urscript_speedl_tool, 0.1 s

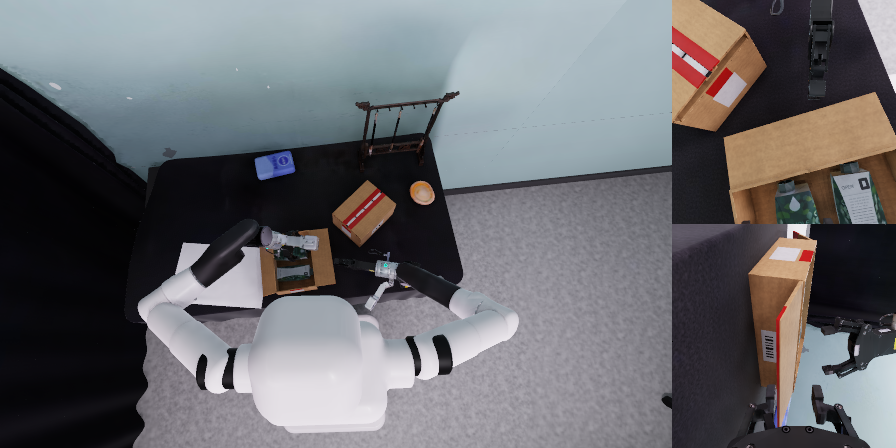R -3 1192 286, -96 19 20, -20 -98 -4, 35. L -158 1150 336, 36 92 14, -9 18 -98, 70. Camera 1264, -1 94 34, 100 1 0

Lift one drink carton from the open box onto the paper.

speedl(in_tool([0.000, 0.000, 0.000, 0.00, 0.00, 0.00]), a=5) # right
rq_move(124) # right
speedl(in_tool([-0.052, 0.157, -0.026, -0.26, -0.07, -0.43]), a=5) # left
rq_move(0) # left
